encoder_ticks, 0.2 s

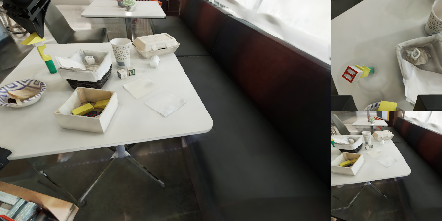R joints 2 96 90 -57 -5 7, 370 35 196, 46 11 -88, -3 -99 -14, 27. Camera -58 -499 391, 71 15 -68, 25 -97 5
2075,3141,3076,1405,1992,2128,27

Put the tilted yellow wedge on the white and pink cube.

2139,3205,3152,1466,1931,2234,0
